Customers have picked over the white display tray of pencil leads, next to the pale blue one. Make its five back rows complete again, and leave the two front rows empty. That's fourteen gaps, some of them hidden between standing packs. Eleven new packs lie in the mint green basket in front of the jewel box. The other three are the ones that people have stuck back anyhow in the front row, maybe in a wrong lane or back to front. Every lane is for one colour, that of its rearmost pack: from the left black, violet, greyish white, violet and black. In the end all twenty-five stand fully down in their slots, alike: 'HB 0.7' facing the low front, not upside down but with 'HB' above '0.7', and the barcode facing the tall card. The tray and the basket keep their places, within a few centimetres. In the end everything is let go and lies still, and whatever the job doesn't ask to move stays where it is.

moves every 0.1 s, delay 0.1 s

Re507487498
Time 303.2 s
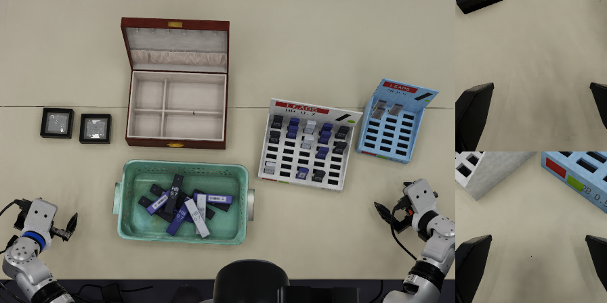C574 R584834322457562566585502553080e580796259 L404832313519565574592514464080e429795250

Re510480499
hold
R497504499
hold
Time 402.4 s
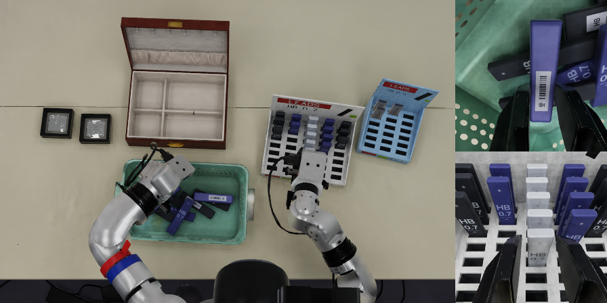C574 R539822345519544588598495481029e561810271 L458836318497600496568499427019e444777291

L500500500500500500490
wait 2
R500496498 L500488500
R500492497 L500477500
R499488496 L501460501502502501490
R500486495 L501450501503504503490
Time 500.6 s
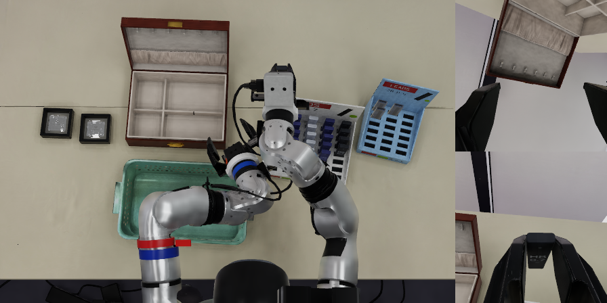C574 R521762370516511598597478486019e548773297 L492794344467552579419527448069e468760299

R516465498538501485490 L478524463474480474500
R516470492538495487490 L482523463474482473500
R512486479533482494490 L487521465474484471500
R505499468527472499490 L491518467475486471500
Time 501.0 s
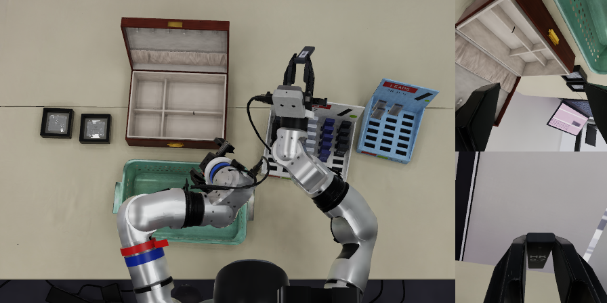C574 R529756368511469595593470480019e558780293 L482802333471583548446527421069e457760296

R496521459512474505490 L494515472477488469500e466508485
R489533456500480510490 L497513475478490468500e466508482
R485543462485495513490 L499514475478491467500
R487547471475507514490 L501513477479492467500
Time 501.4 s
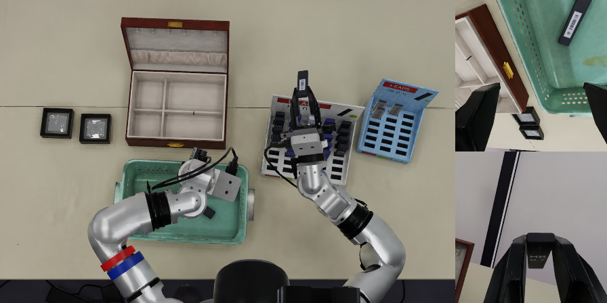C574 R527769354492468594598479501019e567790284 L476808324498598519471517406069e445764291

R486552477469513511490 L502507482483493470500
R489558479467515509490e472525505 L503504485485494473500
R492553481470515507490e470525503 L503502488489495478500
R495546483474514506490 L503502490491496482500e490500488
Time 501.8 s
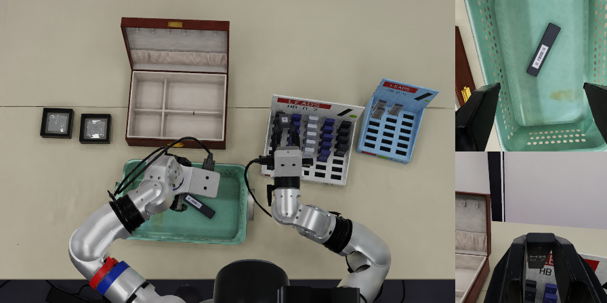C574 R520788346508506600599492493019e562797284 L474812319527596500486504401069e437769285

R500535488480512505490 L504500494495499489500e495496493
R500531491483510504490 L504501495497501494500
R502519495490507502490 L504502495498501498500
R503509498495504501490 L502500496
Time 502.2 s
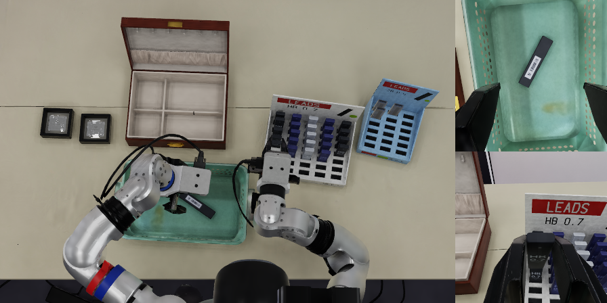C574 R519797343517526595599495484019e555801285 L474812318535593497487502401069e435768283

R504504500 L502500497
R502503500 L502500497
R503503501 L502500497
R503503501 L502500498
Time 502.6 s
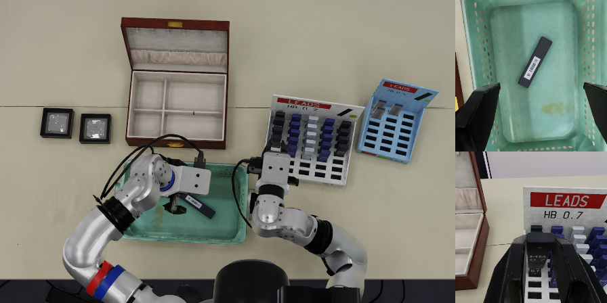C574 R519798343518527595598495482019e554801285 L474812318536593496487501401069e435768283

R501502500
hold
hold
hold
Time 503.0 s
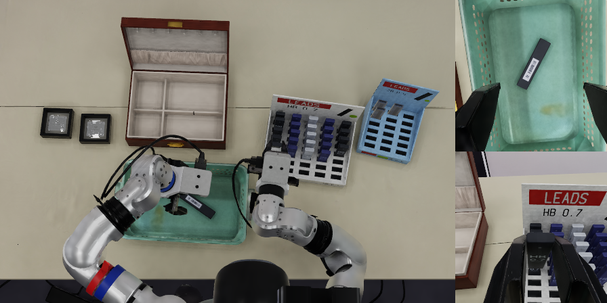C574 R519798343519528594598495482019e554802285 L475812318536593496487501401069e435768283

hold
R502509506492500501490 L501508500501506504464
R503519513483501503490 L503516500503512509464
R502530514482500503490 L503527502505519515478
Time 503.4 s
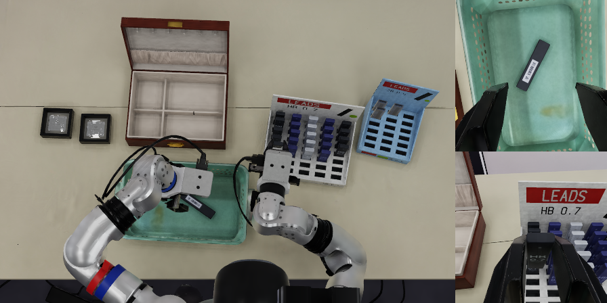C574 R521801345520535591598494481019e554802285 L476814317533594495482501402038e437769285

R501536511486500502490 L504533503507523519500
R501532507493500501490 L503533504507524520500
R500525504 L502531504508523520500
R499513502 L500525504507519516500
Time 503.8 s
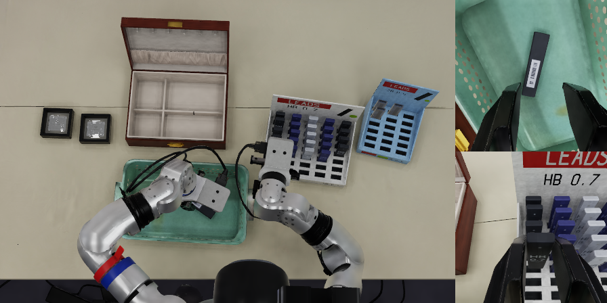C574 R522813348519548586598495481019e553802285 L479825318511599495454501411034e442772290

R498504501 L500520504506515513500
R498500500 L499511503504509508500
R498500500 L499504503502505504500e505496504
R498500500 L498500503502502502500e502494502
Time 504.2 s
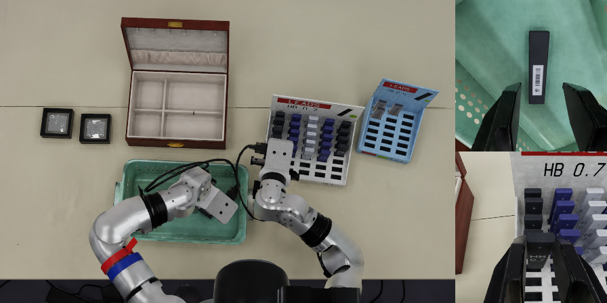C574 R522814348520547586598495481019e553803284 L479830318500600499443500418034e446774292

R498499500
hold
hold
hold
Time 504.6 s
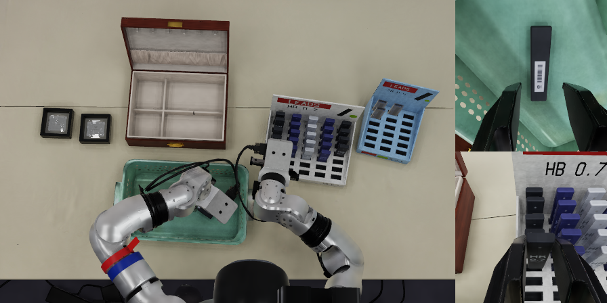C574 R521814348519547586598495481019e553803284 L479830319500600500443500418034e446773293

R499500500 L499503501
R498501500 L499506501
R498501500 L499508500
R498503500500499500490 L499510499
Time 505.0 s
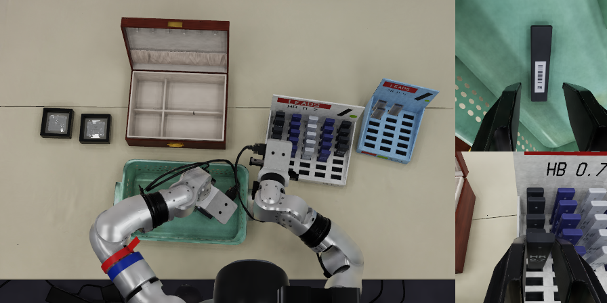C574 R521814348519547586598495482019e553803284 L479831319500600500443500418034e446773293

R499503500 L499510500
R500503500 L500507501
R501504500 L500506501
R501505499 L499508500501500500500
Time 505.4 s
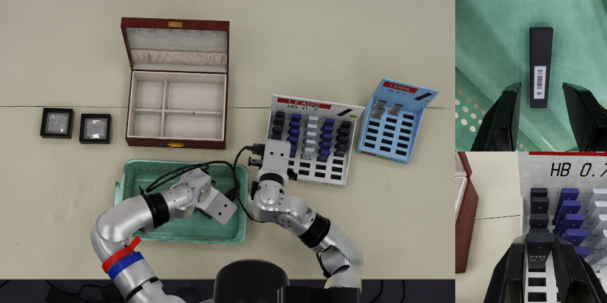C574 R520814348518546587598495483019e553803284 L479834319500600500443500418034e446775293

R501505499 L499509500
R501505499 L499510500
R501504500 L499507500
R501505500 L499508500
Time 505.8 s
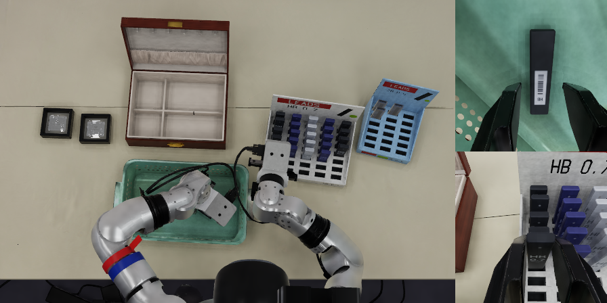C574 R520815348518546587598495482019e553803284 L479836318500600501443501418034e446776293

R501506500 L500508500
R501507499e496506495 L500509500
R500508500e496507495 L500508500
R502508501 L499507500
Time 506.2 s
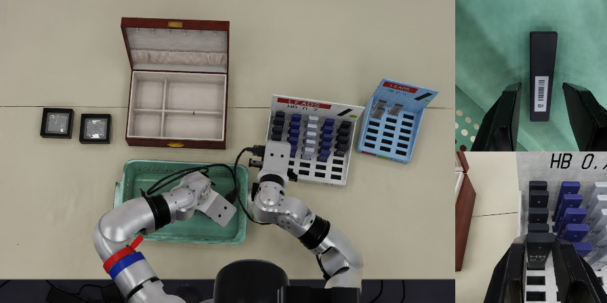C574 R520817348518546587598495482019e552804283 L479839318500600501443501418034e447777293

R501506501 L499505500
R501508501 L500504500
R501509500 L500503500
R501510500 L500504500
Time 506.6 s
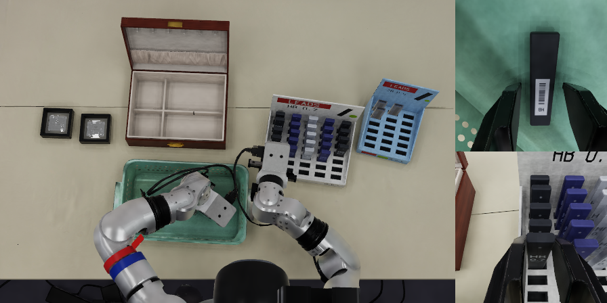C574 R520819348518546587598495482019e552806282 L479840319500600501443501418034e447778293

R500508500 L500503499
R500505500 L500503499
R500504499 L499502499
R501503499 L499502499
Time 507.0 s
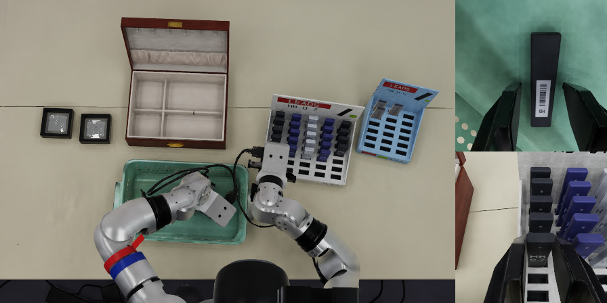C574 R520821349518546587598495482019e551806282 L479840319500600501443501418034e447778293

R501503499
R501502499
R501502499
hold
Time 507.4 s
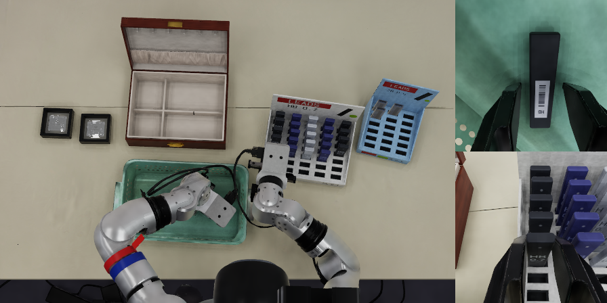C574 R520821348518546587598495482019e552806282 L478840319500600501443501418034e447778293

hold
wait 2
R500501500499500500514 L500500500500500500474
R500501500499500500509 L500500500500500500474
R500501500499500500505 L500500499500500500487
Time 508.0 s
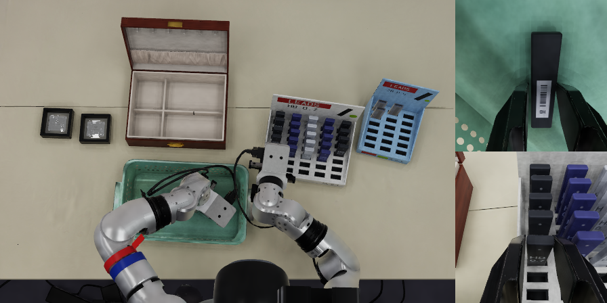C574 R520821348518547587598495482029e552806281 L479840319500600502443502418019e447778293

L500500499500500500490
L500500499500500500490
L499500500500500500490
hold
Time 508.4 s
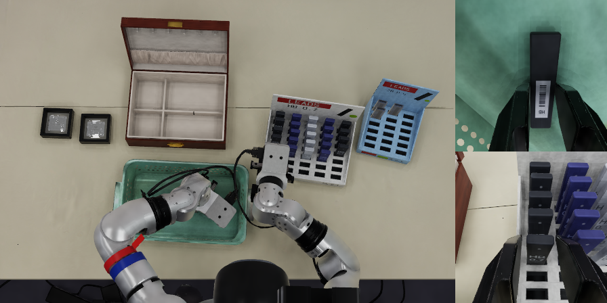C574 R520822348518547586598494482029e552806282 L479840319500600502442501418019e447778293

hold
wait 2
R499493498 L500489500
R499487496 L500477500
R499480492501498501500 L507465500504507496490
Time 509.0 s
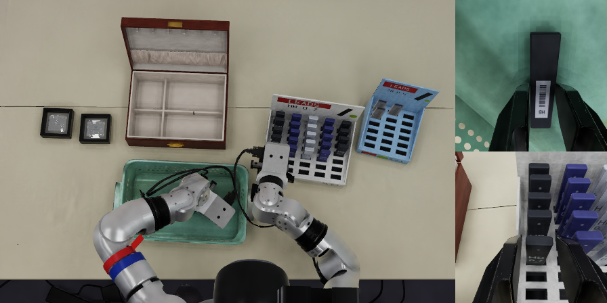C574 R520820348518547586598494482029e552806282 L477838318499600501442501418019e445776292

R500476489501497501500 L515460500508514491490
R503478484501491504510 L522467497513525487490
R504481480502486507510 L528474496516532484490
R506483476502481509506 L531478497519536482490
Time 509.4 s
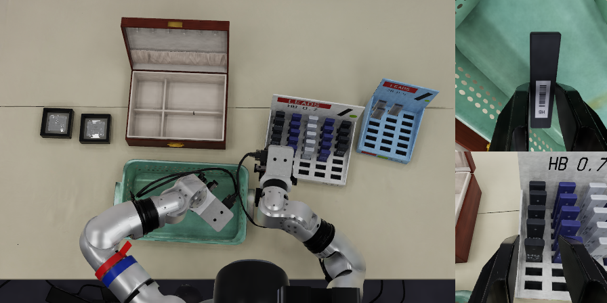C574 R522813343510547588599498490037e558804280 L482827318514598512427518434019e440771288

R503482474503479511500 L531479496519536482490
R503480474503478512500 L531479495519536482490
R503480474503478512500 L530478495519537482490
R504479474503478512500 L529478494519536482490
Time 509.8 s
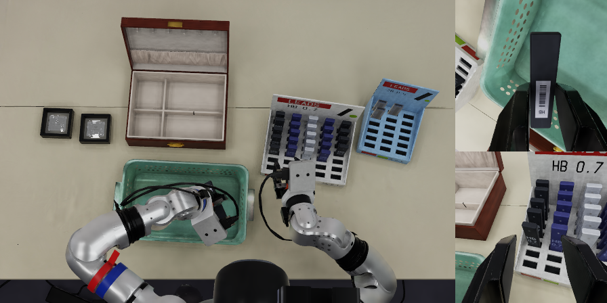C574 R525807334482544588598510515038e571801270 L492820316543588521415547476019e436770284

R505479474503478512500 L528478494518536483490
R506478475504479512500 L526479494518535483490e500508500
R506477476505479512500e518485464 L525479494518535483490e502511504
R507476476505479512500 L526478494519535482490
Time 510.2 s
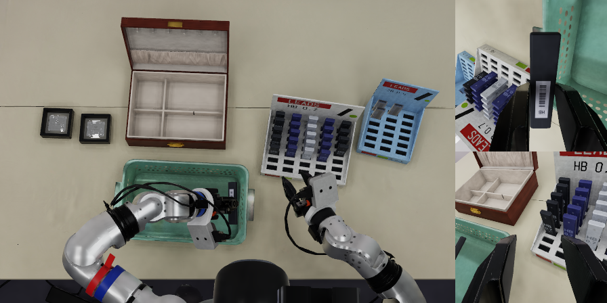C574 R527802323454537581589523540038e580795257 L500814314568572513427565523019e436771283

R509476477505480511500 L526475496520535482490
R512478478505481509500 L524477495519534483490
R513479478505481509500 L522478495519534483490
R513481479504482508500 L522479496519534483490
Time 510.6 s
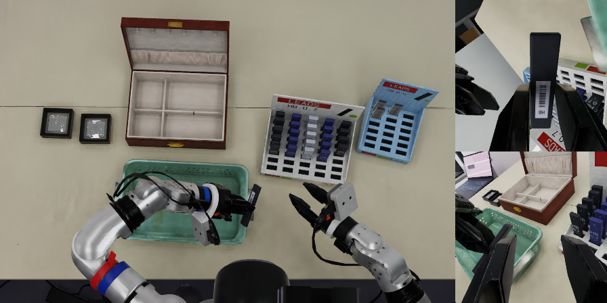C574 R530794314430525567571532563038e583791248 L510807311585553494462569562019e439775287

R513483480503483508500 L521478496519533483490
R512486482502485507500 L521478497519532483490
R511489483501487506500 L521477497519532482490
R505493488501489504500 L518480497518529484490
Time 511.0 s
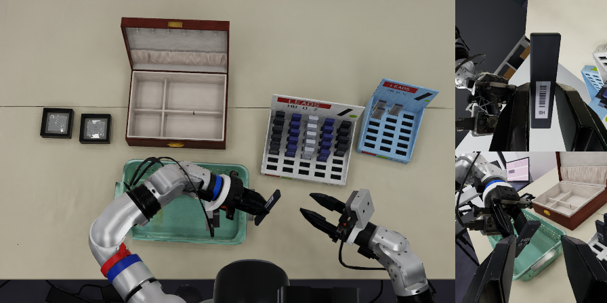C574 R533788306416514552553535577038e583790244 L518800309587537467507557582019e447777293

R498495492501491504500 L515483498516526486490
R493499499500495502500 L512486498513520489490
R490502502498498501500 L510488499510516491490
R494504503 L505491500506509494490e511491505
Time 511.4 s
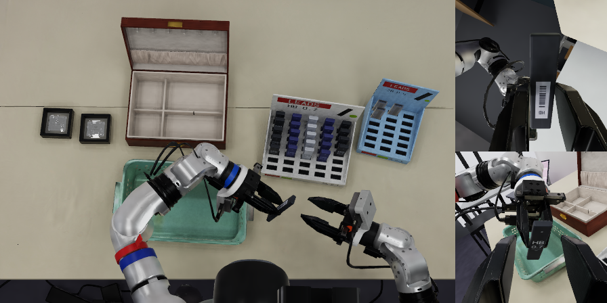C574 R531786305411510545546534582038e584790245 L522796308581531450536542584019e454777297

R497503500 L503493500503505497490e506491503
R500503499 L501494499
R501502499 L502495499
R501502500 L503493499
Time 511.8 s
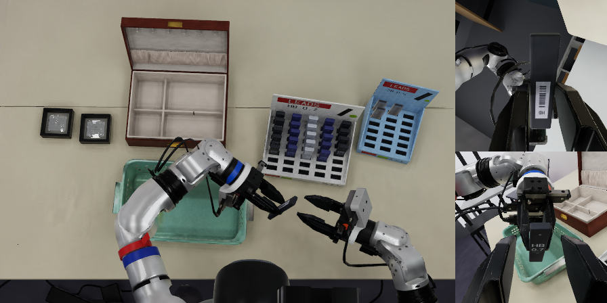C574 R530786305411510545546535582038e584790246 L523796308579532447539539583019e457776298

R501502500 L503493499
R501502500 L502495499
R501502500 L501497499
L501498500
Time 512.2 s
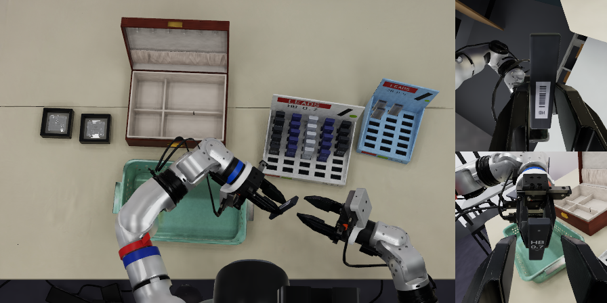C574 R530787305411511545546536581038e584790246 L523795308579531447541539583019e457775298

hold
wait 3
R493500503
R486501507501499500500
R483501507
